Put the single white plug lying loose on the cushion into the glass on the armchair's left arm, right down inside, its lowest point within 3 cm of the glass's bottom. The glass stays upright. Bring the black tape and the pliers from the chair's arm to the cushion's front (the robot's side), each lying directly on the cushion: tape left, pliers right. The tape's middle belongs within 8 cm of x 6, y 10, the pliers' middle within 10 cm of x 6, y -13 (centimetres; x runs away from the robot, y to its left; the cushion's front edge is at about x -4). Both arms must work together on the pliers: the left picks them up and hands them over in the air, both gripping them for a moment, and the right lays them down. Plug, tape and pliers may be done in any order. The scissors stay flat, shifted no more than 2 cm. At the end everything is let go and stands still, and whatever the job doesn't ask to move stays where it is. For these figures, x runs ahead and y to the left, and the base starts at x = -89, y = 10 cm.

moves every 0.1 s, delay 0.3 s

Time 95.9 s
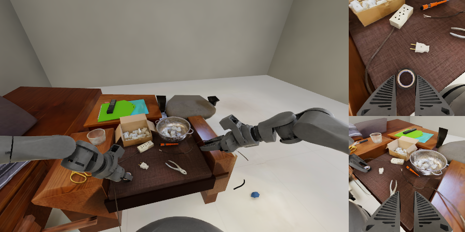C532 R535619377441568544560501580035e624565268 L439660361514590540595500468051e385524283 E500533

hold
hold
hold
L500500500500500500514
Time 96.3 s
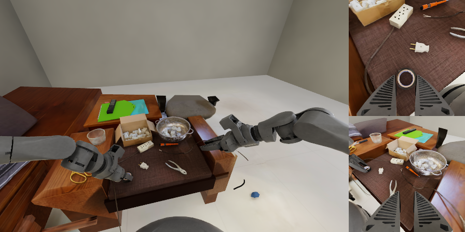C532 R535619377441568544560501580035e624565269 L439660361514590540595499468051e385524283 E500533

L500500500500500500514
L500500500500500500510
hold
hold
hold
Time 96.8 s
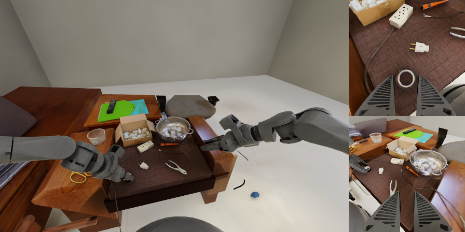C532 R535619377441568544560501580035e624565269 L439660361514590540595499468062e384523282 E500533

L500489500
L500479500500501500500
L501476502500511502500
L501479502500520503500
L500482502499523503500
L499483503499522504500
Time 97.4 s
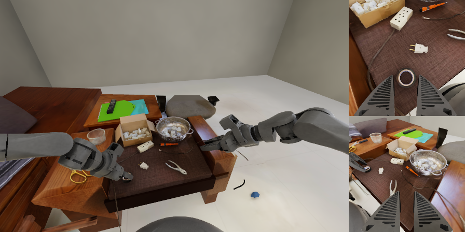C532 R535619377441568544560501580035e624565269 L439655360516591539592500462062e384521281 E500533

L500485506499522504500
L503488507499522503500
L506492510499522503500
L508495512499523504500
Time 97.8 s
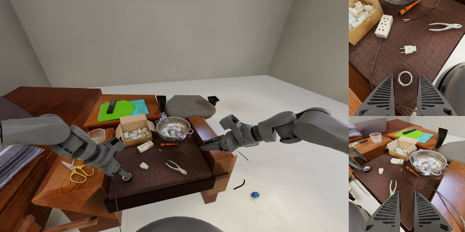C532 R535619377441568544560501580035e624565269 L440649361524592531574503433062e384517282 E500533

L511497515499525504500
L513498516499525503500
L514499517500525503500
L514499517500526503500
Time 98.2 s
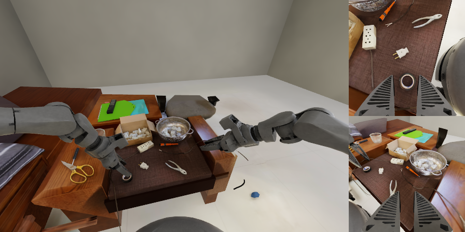C532 R535619377441568544560501580035e624565269 L442648365528594518543504410062e390515290 E500533

L514500516499526503500
L514501515499526503500
L514502515499526503500e528510527
L514503514499526504500e530513526
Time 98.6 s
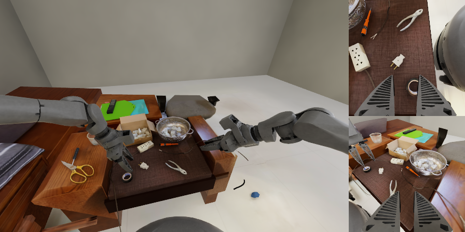C532 R535619377441568544560501580035e624565269 L446647372528596506507504400062e399515302 E500533

L515505511498525503500
L516503512498525503500
L513502512499521502500
L512502509499517502500
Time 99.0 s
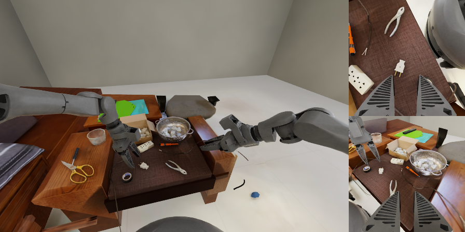C532 R535619377441568544560501580035e624565269 L449648377524597496475502403062e410517311 E500533

L509502506499511501500
L509500505500508500500
L505500502500504500500
L504500501
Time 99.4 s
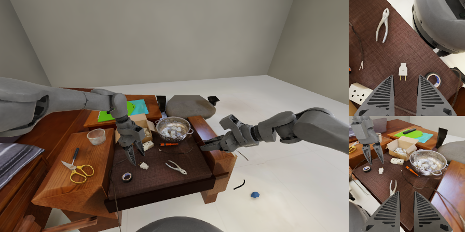C532 R535619377441568544560501580035e624565269 L453649381519598489453499412062e421522317 E500533

L503499501
L503499501
L503499501
L502499501
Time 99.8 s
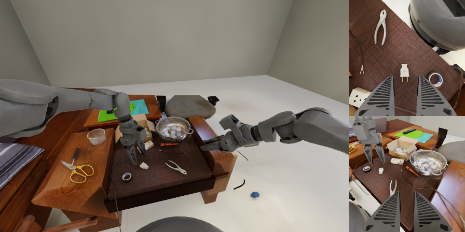C532 R535619377441568544560501580035e624565269 L453649381518598488450499414063e425523319 E500533

hold
hold
hold
L503512499500499500484
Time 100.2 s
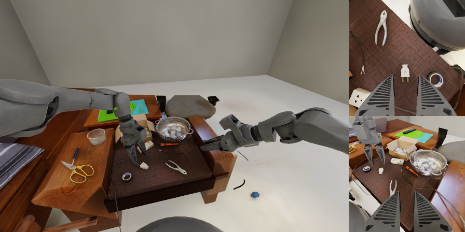C532 R535619377441568544560501580035e624565269 L454649381518598488449499414063e425524319 E500533

L505524499500498500484
L504527498500497500493
L503523498
L501518499
L501515499
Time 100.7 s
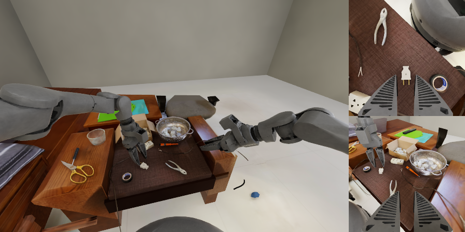C532 R535619377441568544560501580035e624565269 L456655381519597489451500413045e427527319 E500533

L501508500
L500503500
hold
hold
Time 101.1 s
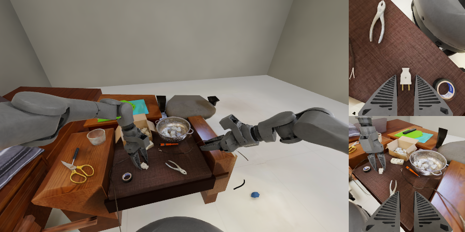C532 R535619377441568544560501580035e624565269 L456661380519598489452499412045e429531320 E500533

L499500501500500501466
L499500501500500501466
L499500501500500500485
L498500501500500500492
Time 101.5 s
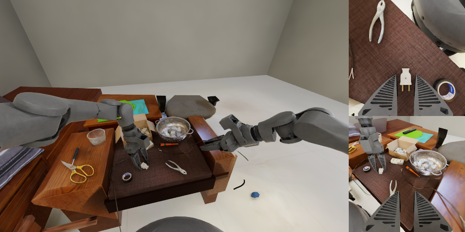C532 R535619377441568544560501580035e624565269 L456661380519598489452499412027e429531320 E500533

L500500499500500500492
L501500499500500500492
hold
hold
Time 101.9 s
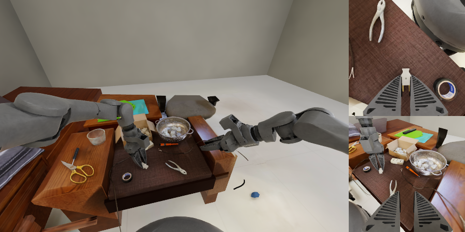C532 R535619377441568544560501580035e624565269 L456661380519598489452499412021e429531320 E500533

L499488501501499500490
L500476501501497500490
L499467502501489499490
L499465502501482499490
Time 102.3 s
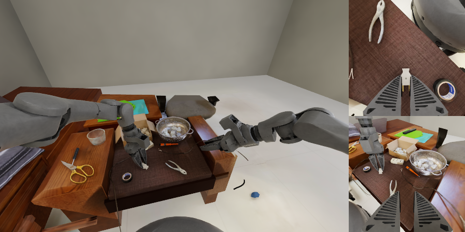C532 R535619377441568544560501580035e624565269 L457658380519598489453500412021e425527319 E500533

L494462504501477499490
L492460505501475498490
L482464508502473498490
L475467512502473498490
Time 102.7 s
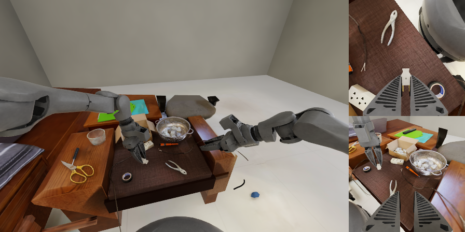C532 R535619377441568544560501580035e624565269 L456645380523597495477501403021e415517314 E500533

L466473515501472498490
L462477517501472498490
L460479516501472499490
L461479516502472499490
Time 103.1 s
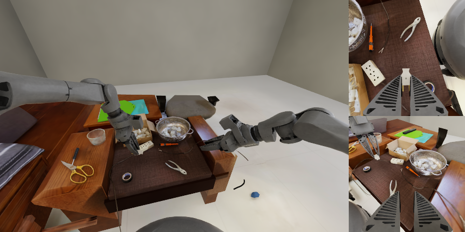C532 R535619377441568544560501580035e624565269 L447634384525597505511502401021e407511308 E500533

L461479515502473498490
L460479514501473498490
L459480516501472498490
L459480516501472498490e492504493
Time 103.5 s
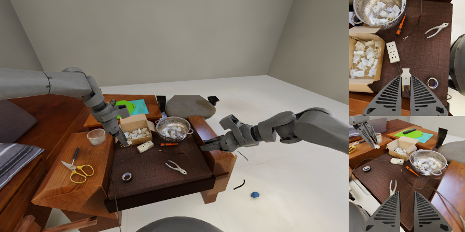C532 R535619377441568544560501580035e624565269 L430625392523596518553504415021e400508302 E500533

L459485514501472498490e494506496
L457497507499472498490
L459499510499473499490
L462501512500474499490
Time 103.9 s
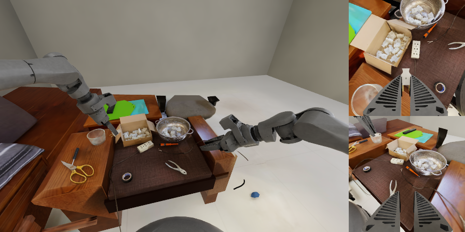C532 R535619377441568544560501580035e624565269 L416617399517594528579504439020e398507299 E500533

L464507510499476498490
L463511509499476498490
L468512510500478498490
L472513507500481499490
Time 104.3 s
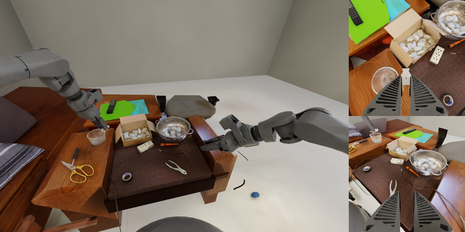C532 R535619377441568544560501580035e624565269 L400616405508594534596502472020e400510301 E500533

L481511504499487499490
L490508502499492499490
L497504501500496499490
L501502500
